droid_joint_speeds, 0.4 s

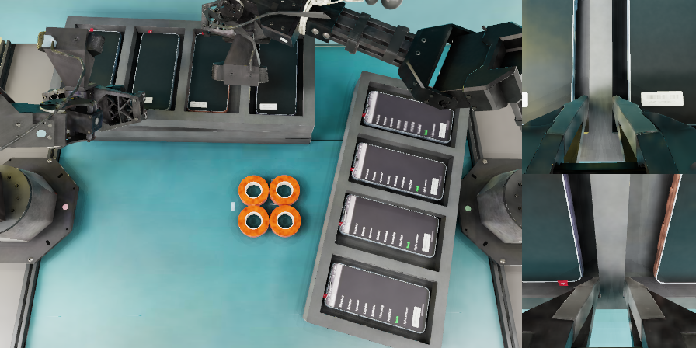R joints -26 46 -45 -18 80 -114, 322 35 112, 34 -1 -94, 3 100 1, 16. L joints 18 -20 56 51 52 -101, 188 276 117, 64 -2 -77, -4 -100 -1, 16. Camera -136 5 694, 29 1 -96, 0 -100 -1

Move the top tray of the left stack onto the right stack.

[0.00, 0.00, 0.00, 0.00, 0.00, 0.00, 1.00, 0.00, 0.00, 0.00, 0.00, 0.00, 0.00, 1.00]
